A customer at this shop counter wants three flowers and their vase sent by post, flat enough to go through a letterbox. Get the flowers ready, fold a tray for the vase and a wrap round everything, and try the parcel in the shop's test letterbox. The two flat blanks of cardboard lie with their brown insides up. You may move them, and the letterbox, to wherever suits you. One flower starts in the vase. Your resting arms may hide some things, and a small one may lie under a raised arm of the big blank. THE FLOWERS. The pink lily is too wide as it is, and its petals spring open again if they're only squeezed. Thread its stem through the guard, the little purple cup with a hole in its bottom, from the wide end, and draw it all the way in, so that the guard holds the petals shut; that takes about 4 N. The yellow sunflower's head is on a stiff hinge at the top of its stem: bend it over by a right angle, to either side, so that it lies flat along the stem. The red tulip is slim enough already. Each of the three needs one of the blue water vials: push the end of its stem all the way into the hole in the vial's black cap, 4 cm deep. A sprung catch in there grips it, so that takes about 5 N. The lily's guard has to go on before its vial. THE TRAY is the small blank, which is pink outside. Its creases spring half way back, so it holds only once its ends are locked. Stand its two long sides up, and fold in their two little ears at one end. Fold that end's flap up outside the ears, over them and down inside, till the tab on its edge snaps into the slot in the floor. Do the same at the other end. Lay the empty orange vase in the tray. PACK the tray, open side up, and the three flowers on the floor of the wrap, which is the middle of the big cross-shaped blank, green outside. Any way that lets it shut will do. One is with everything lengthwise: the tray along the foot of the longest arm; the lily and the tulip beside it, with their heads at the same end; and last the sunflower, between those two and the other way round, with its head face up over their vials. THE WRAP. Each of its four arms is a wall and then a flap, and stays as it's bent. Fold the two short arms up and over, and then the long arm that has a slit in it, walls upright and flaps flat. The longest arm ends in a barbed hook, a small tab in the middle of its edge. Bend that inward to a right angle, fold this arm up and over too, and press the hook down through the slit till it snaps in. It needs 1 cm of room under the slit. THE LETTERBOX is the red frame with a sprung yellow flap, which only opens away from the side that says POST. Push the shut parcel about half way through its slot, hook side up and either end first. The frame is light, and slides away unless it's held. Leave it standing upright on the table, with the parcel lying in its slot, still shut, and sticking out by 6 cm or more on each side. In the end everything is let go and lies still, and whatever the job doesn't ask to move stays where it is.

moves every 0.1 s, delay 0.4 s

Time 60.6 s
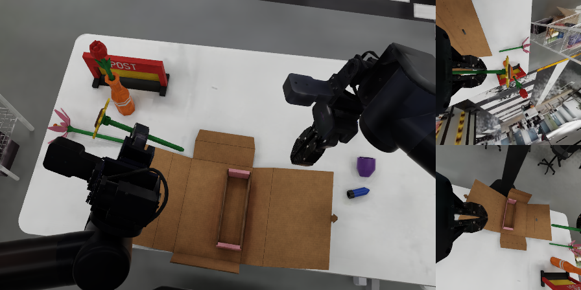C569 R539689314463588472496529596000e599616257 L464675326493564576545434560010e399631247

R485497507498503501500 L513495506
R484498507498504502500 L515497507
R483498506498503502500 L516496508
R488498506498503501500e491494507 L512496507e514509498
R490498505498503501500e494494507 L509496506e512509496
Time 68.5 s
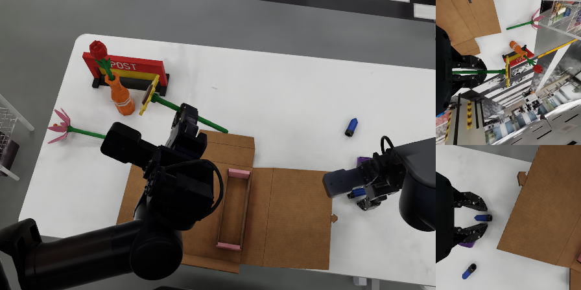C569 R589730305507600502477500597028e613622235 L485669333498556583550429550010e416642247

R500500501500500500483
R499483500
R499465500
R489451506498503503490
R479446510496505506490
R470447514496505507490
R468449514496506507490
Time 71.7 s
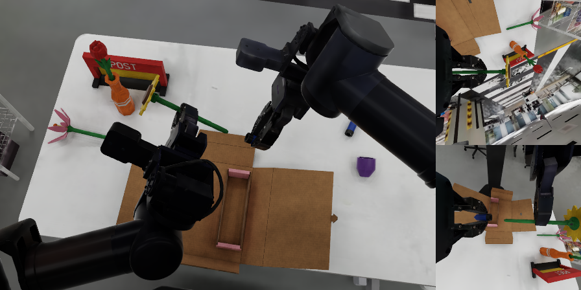C569 R521683321463587468506536593019e581611269 L485669333498556583550429550010e416642247

R493504501499502502490e495496503
R496502501e498494503
R501500502
hold
hold
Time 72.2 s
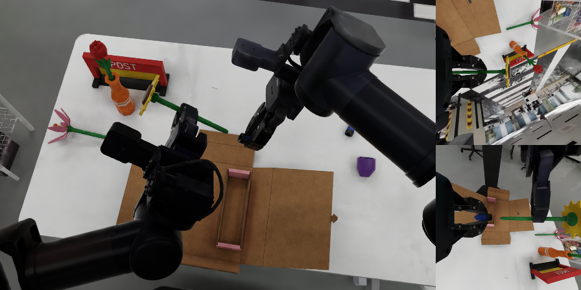C569 R517685321459585467508539592019e578612269 L485669333498556583550429550010e416642247

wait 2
L507503498
L514506496
L516508494
L512508495
L511507496e512509488
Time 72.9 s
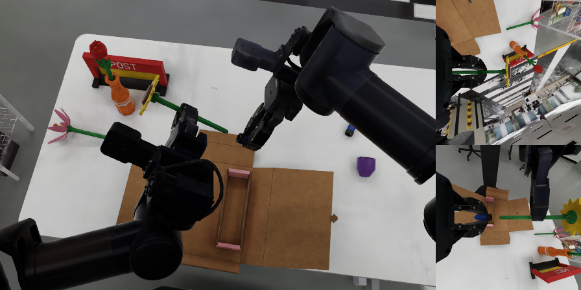C569 R517686322459585467508539591019e578611270 L485669333498556583550429549010e417643247

L511507496e513510486
L512509495
L513508496
L511506496
L509505497e509506489
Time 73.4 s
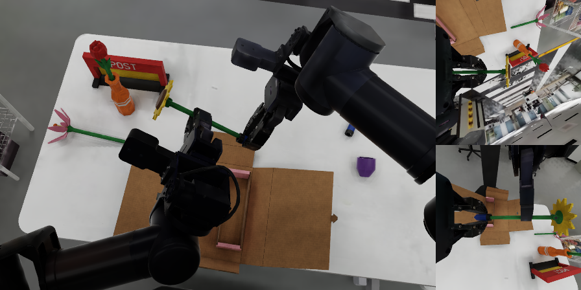C569 R517686322459585467508539592019e578611270 L492672332498556583550429549010e423646245

L509505497e510507487
L508505496
L506504497
L507503498
L508504498
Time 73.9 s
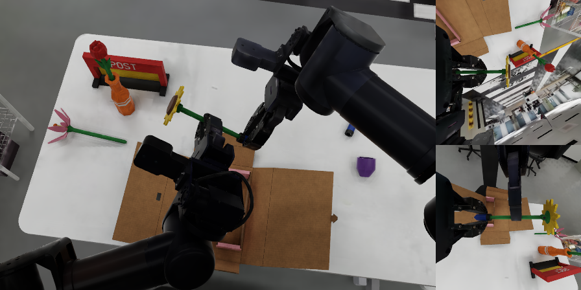C569 R517686322459585467509539592019e578611270 L496675330498556583550429549010e429649241

L507503498e507504491
L504502498e504503492
L503502498
L503502498
L503502498
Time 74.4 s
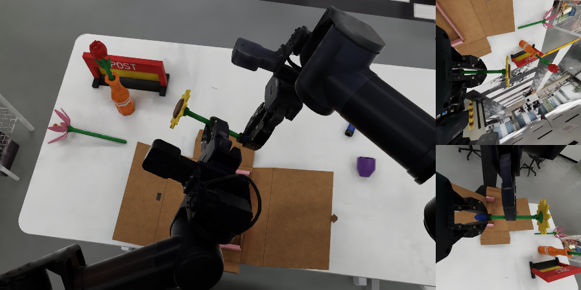C569 R517686322459585468509539592019e578611270 L499676329497555583550429549010e432651239

L503502498
L503502498
L502501498
L502501498
L503502498
L503502498
L503501498
L503501498
L503502498
R499499500500499500517 L503502498
R499499500500499500517 L503501498
R500500500500500500515 L502501499
R501501503501501500507 L503501498
R502501504 L504501498
R504501503 L503501498
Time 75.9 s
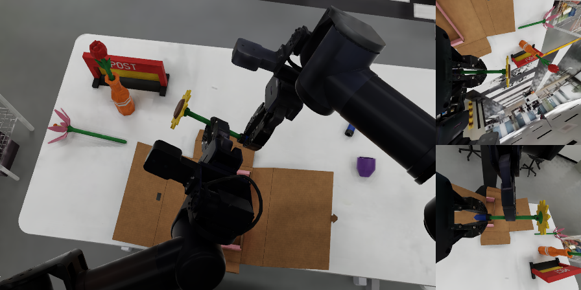C569 R517686321459585467508540591024e578611270 L499676329497555583549429550009e433651237

R506503503
R505503502
R510489506
R515476510
R517468514
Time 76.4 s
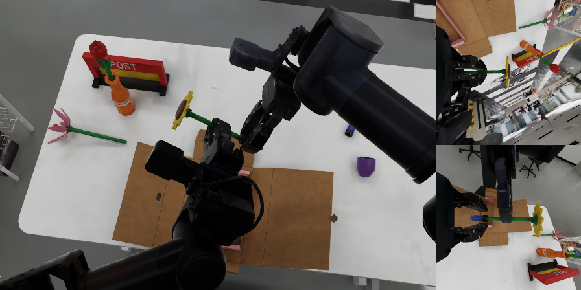C569 R516685321458584467507540591035e578611270 L500677329498556583550429550010e433651237

R509480509 L500499495501509500491
R503493504 L500499489503517500491
L498499485504519500491e453488491
Re500492503 L501499484504519500491e456485491
Re501492503 L500499484504519500491
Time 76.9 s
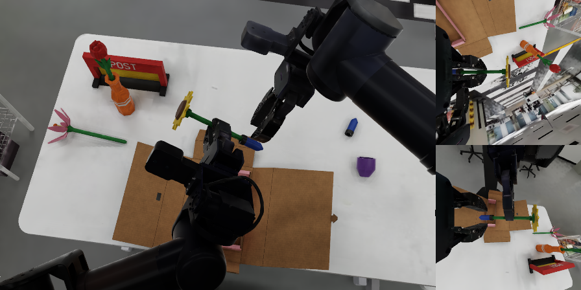C569 R521677325458585467508540591035e580607271 L501677328500556583551428548010e431651237

R504500502 L500498485504519500491
L500499484503519501491
L499498485504519501491
L499498486505519500491
L499498487504519500491
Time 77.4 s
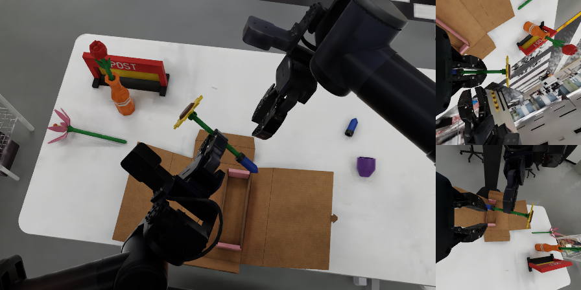C569 R521676326458585467508539592035e580604272 L501676322529549582563425522010e409643235

L499499486504519501491
L499497487505519501491
Re500494502 L499499487504519501491
Re500493502 L498499488504519501491
R499492496500502506496 L497499489505518501491
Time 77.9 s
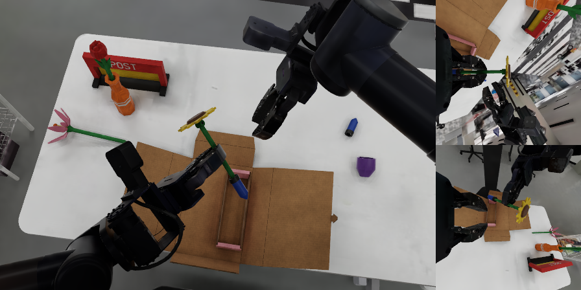C569 R521676326458585467508540591035e581604272 L502676313559543568565425491010e391627236

R493485490499506513500 L497499489505518501491e491484502
R491482487499508516486 L498499489504519501491
R488481485500507517487 L497499490504518500491
R489481485500506517480 L497499491505518500491
R489481485499506517486 L497500490505518501491
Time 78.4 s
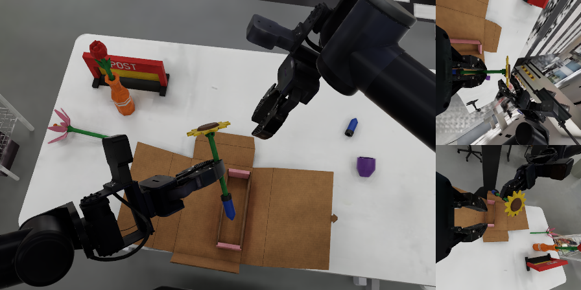C569 R521674325453582468508540591034e584604271 L503675305579539548558426465009e383616239

R489481486499507517482 L497499491505518501491
R489481486499507517488 L498498491505518501491
R489481485499507517495 L498498491505518500491
R489481485499507517500 L499498490505519500491
R490497482499504510500 L499500496503510501491
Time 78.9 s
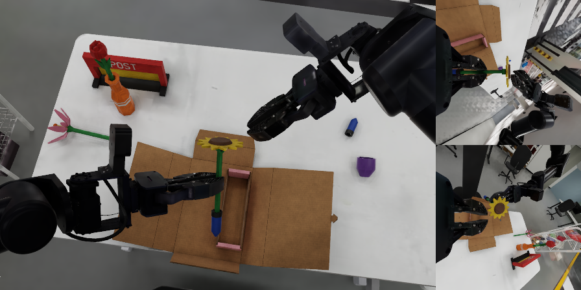C569 R517664319427564476508543590009e598611260 L502675297591536520541429442009e382611242

R490512479499501503500 L500499503
R492514480
R497512485
R499511488
R498511487
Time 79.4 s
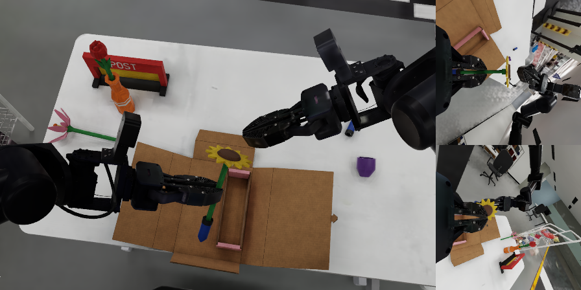C569 R513659312413546484508545589000e605619249 L502674292593536498524434429009e384611246

R497512486
R498512486
R496512486
R494511486e499508491
R493510486
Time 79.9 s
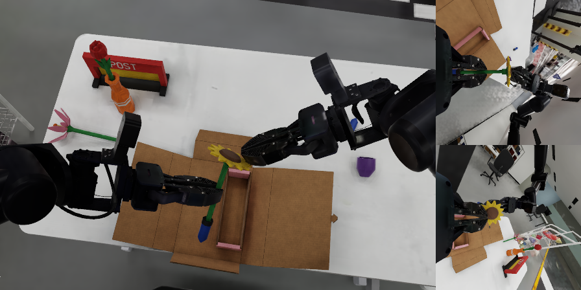C569 R513665306413546484508545589000e607622244 L502674292593536498524434429009e384611246

R494506489
R492502491
R491501493
R490500492
R489500492
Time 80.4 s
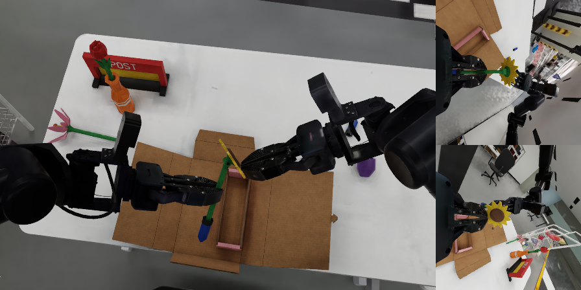C569 R513671301413546484508545589000e608625240 L502674292593536498524434429010e384611246

R488499492
R490499493
R493498495
R494498496
R494498496
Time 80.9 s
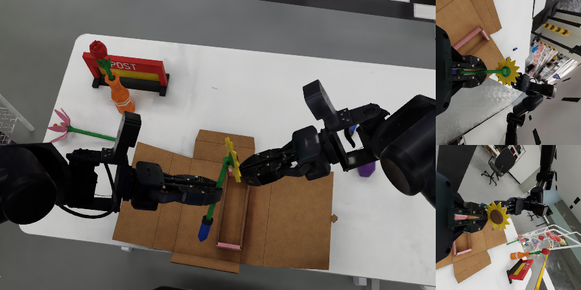C569 R511672300413547485508545589000e607626239 L502674292593536498524434429010e384611246

R494498496
R494498496
R496498497
R498498499
hold
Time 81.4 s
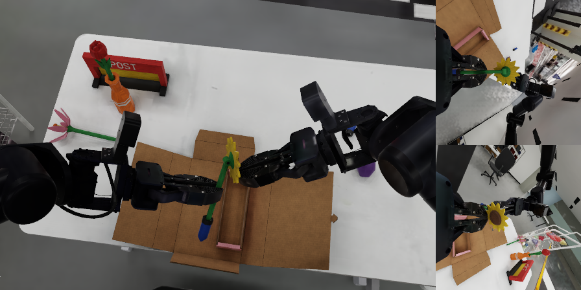C569 R510673299413546484508545589000e607626238 L502674292593536498524434429010e384611246

hold
hold
hold
R497500499
R495500498
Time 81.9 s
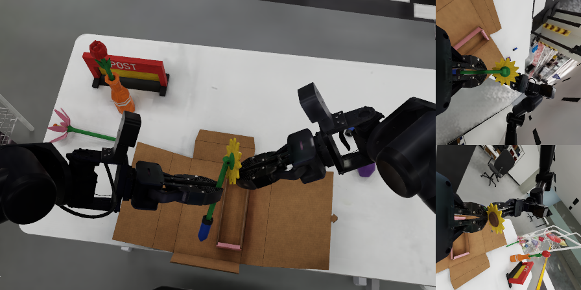C569 R509672298412545483507546588000e607626239 L502674292593536498524434429010e384611246

R496500498
hold
R513506498
R527511498
R529514500
R523507503499508495500 L499504500505507500491
R521500505499514492500 L499509500510513501491
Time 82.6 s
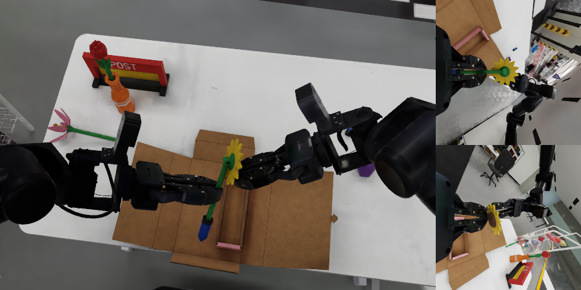C569 R508672297412545483506546589000e607626238 L502674292593536498524434429010e384611246

R527499506499516491514 L499511503511514502491
R529502506499517491508 L499511502511515502491
R533506507499517490513 L498511502511515502491
R536508508499516490508 L498510503511514502491
R523506505499510494506 L500505503507508501491
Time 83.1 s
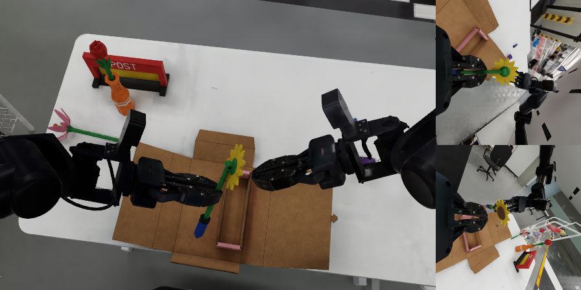C569 R520675299414551494522546586001e613624232 L502677292592537490515442420010e386613248

R523507504499509495512 L500505502506507501491
R530511507499512493510 L499508500508511501491
R529511506499511494507 L500506501507509500491
R527511505499510495512 L499506502507509501491
R532514507499512493510 L498508501508511502491
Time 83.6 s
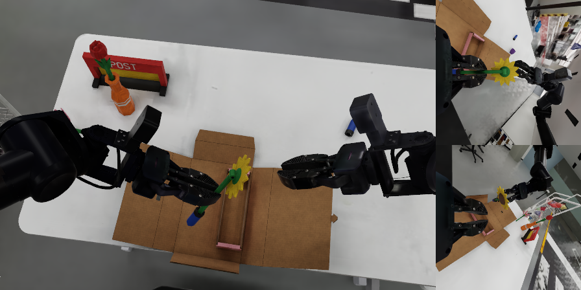C569 R533677302423563514549542576015e620620224 L501681292587544476497457410010e390616254

R531513507499511493508e501502489 L500506502507509501491
R530514506499511494512e500504489 L500507501507509501491
R532516508499512494510 L499508501508510501491
R531516506498511494507 L500507501507510501491
R533517506498512493512 L499507501507510501491
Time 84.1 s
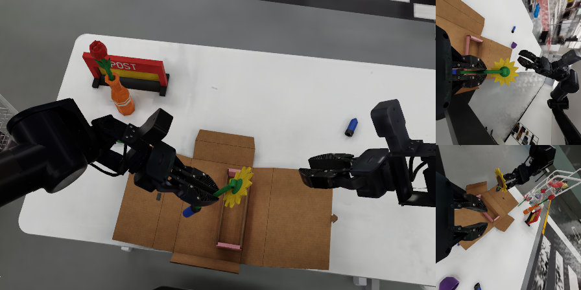C569 R547683306435571528568537564031e622619218 L500685292580550467480469407010e394617257

R534519507499513493510 L499507502508510501491
R531518505499511494508 L499507502508509501491
R530519505499512494512 L499507501508510501491e508506503
R532520507499513493510 L499508500508511501491e510507504
R527519505498511494507 L500506501507509500491
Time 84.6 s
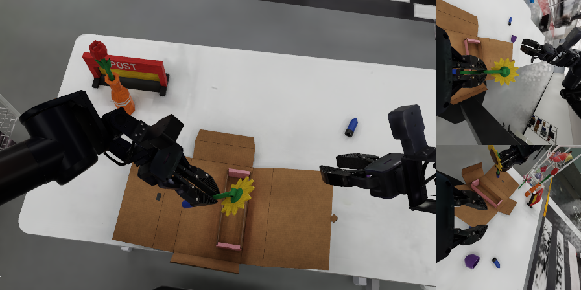C569 R562691310451578538583529548046e622620214 L499689292572556460464481409010e398619261

R527519506499512494505 L499508501508510501491
R530521506499513493500 L498509502509512502491
R525519503498511495500 L500506501507510501491
R524519504499512494500 L499507502507510501491
R527523506499515492500 L498510501509512502491
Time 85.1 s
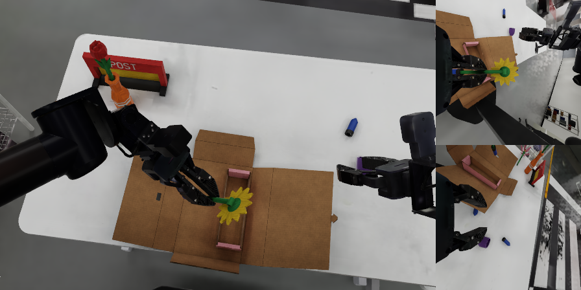C569 R576700314469583546594519529059e620624212 L499693292563564456447494415010e402621263

R518518502498511495500 L499507501507509501491
R517518502499511494500 L499506501507510501491
R523522504499515491500 L498510501510513502491
R513517501498510495500 L499511501512515501491
R505506500499503499500 L498511501512515502491
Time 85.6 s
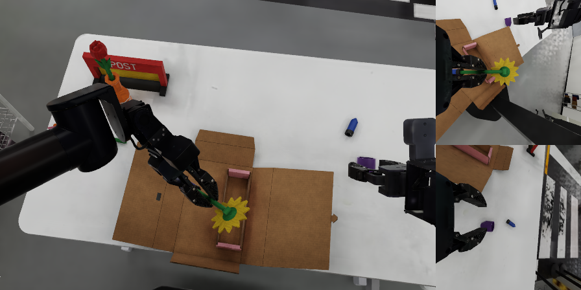C569 R588711316490587548600508506061e614630212 L498697293552573455430504428010e407621267

R505500501 L498511502511515502491
R504500500 L500510501511516501491
R504500500 L498511502511515502491
R504500500 L498510502511515502491
R504500500 L499510502512515502491
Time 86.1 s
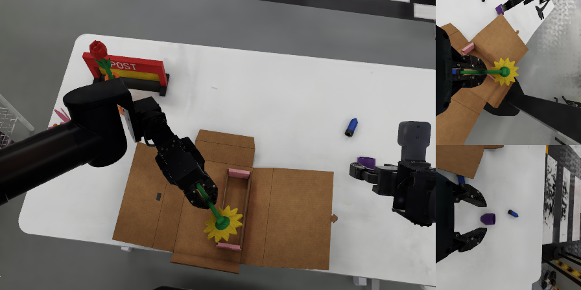C569 R593717317503588548600501493061e610635213 L497703293537583459414514451010e411621270

R503500500 L499510501512515502491
L500510499511516501491
L500510500511516501491e507504501
L499510501511515502491e506504500
L500510500511515501491
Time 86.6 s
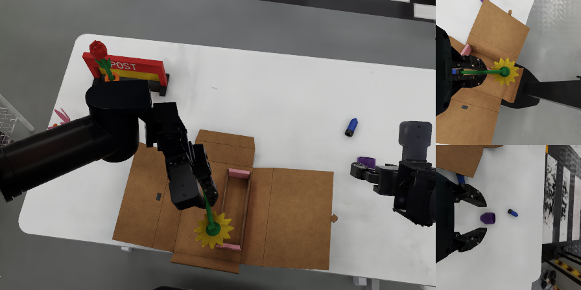C569 R594717317503588548600500493061e610635213 L495708294524592469404518478010e415621273

L500510499511516501491
L500509499511516502491
L500509500511515502491
L500510499511515501491
L501513498506509501491
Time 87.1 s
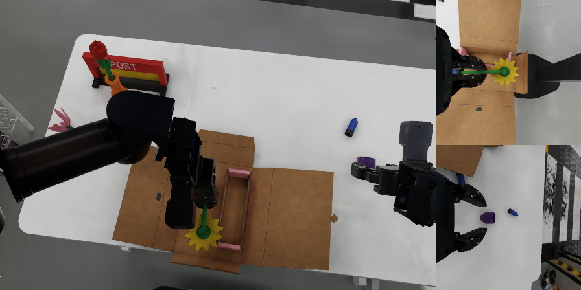C569 R594716317504588548600500492061e610635213 L494714295514598484402516509010e417622274

L501514497501503500491
L500514499
L499512498
L500509498
L500507499
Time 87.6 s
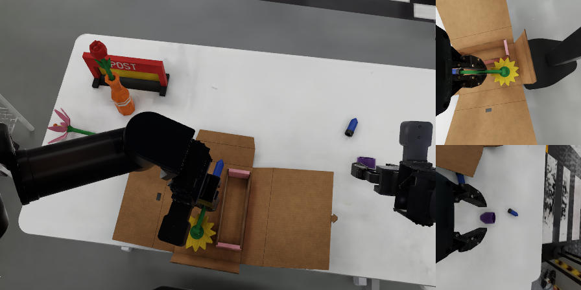C569 R594716317504588548600500492061e610635213 L495720296510599497406510533010e419622274

L500507499
L500508498
L500509498
L500507499
L500503499499500501514
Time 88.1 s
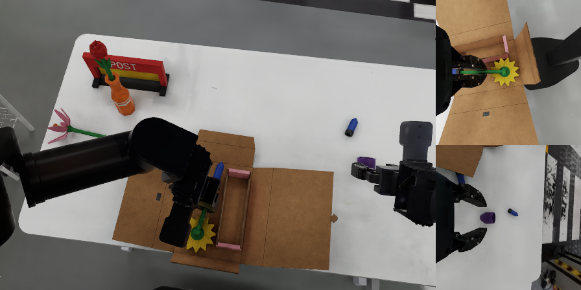C569 R594716317504588548600500492061e610635213 L495724296510599497406510533010e421624274

L499501500500500501510
L500501500500500500507
hold
hold
hold
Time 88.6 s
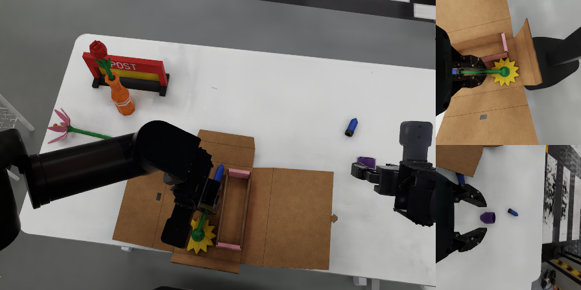C569 R594716317504588548600500492061e610635213 L495727295509600497406510533014e422625274

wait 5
L499476500
L498452501
L500461507497495494500
L499482507494489489500
L491494505492486490500
L492495505491486490500
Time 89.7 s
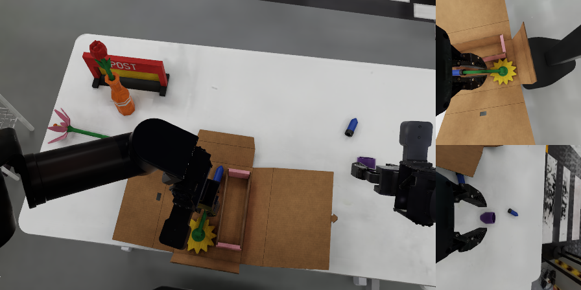C569 R594716317504588548600500492061e610635213 L493718294508600495406509532018e419623273

L493495506491486489500
L492495507491486489500
L490496507491486490500
L490496507492486490500
L490496507492486490500
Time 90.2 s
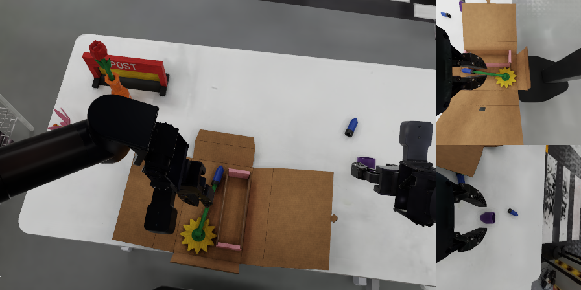C569 R594716317504588548600500492061e610635213 L492713297528595487405530511018e410619271

L490496507492486489500
L489497508493485489500
L487498507492485490500
L488497506492486490500
L488497508493486490500
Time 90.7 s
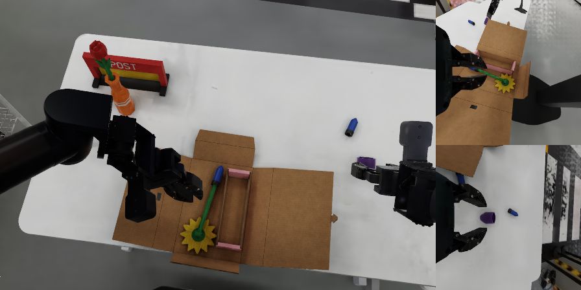C569 R594716317504588548600500492061e610635213 L489710300551584482414548482018e403619266

L487498508493485490500
L487499508493485490500
L486499508493485490500
L486498508493485490500
L486499508493484491500e497509486
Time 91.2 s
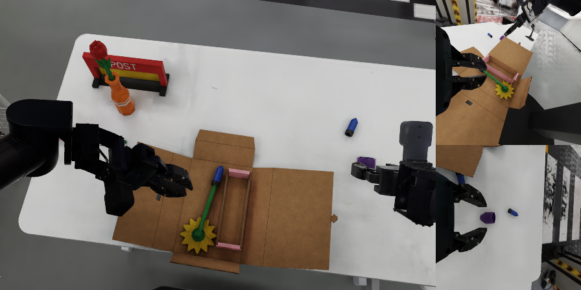C569 R594716317504588548600500492061e610635213 L484707303571569488434560454018e398619261

L486499508493484491500e498510486
L486499508493484490500
L485499509493485490500
L486500508493485491500
L487500508493484491500
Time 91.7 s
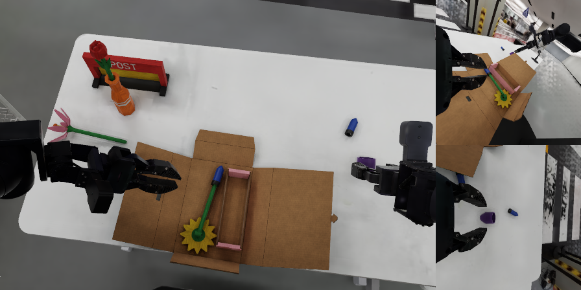C569 R594716317504588548600500492061e610635213 L478705308584554502462563432018e396622255

L486500508493484491505
L485500507493484492505
L486500508494484492500
L486500507494484491500
L486501507493484491500
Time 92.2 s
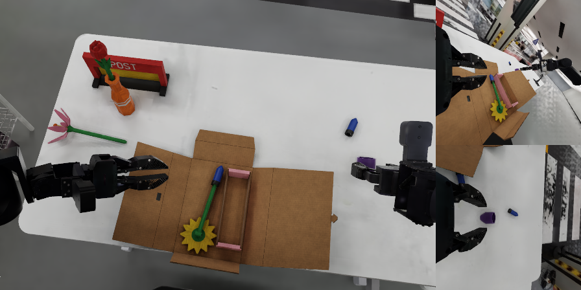C569 R594716317504588548600500492061e610635213 L471704313590539522495557418018e395626249

L487501507493484492500
L487500507493484492500
L487499507493484492500
L487501507493484493500
L487500507494484492500
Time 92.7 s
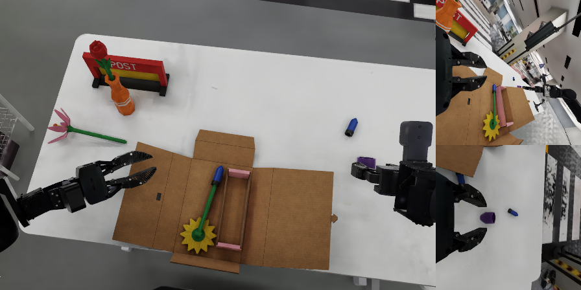C569 R594716317504588548600500492061e610635213 L463703318585528545529546416022e394628243

L487500507494484492500e496501485
L487501507493484493500
L488499508493483493500
L487499508493484493500
L489499507493484492500
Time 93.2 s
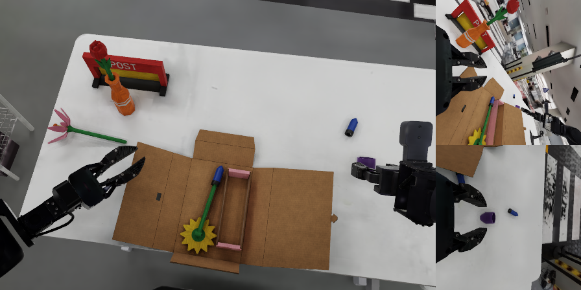C569 R594716317504588548600500492061e610635213 L455703323571523566560530426022e391628236

L488500508493484493500
L489500507492484493500
L488499508492484493500
L489499507493484493500
L489500508493484494500
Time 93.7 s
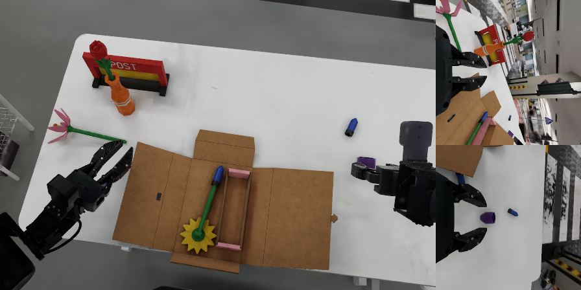C569 R594716317504588548600500492061e610635213 L447703328548525584585510448022e389627231

L489501508492484494505
L489499508492484494505
L490499508492484494500
L490499508492484493500e501502497
L490499509492485493500e502503498
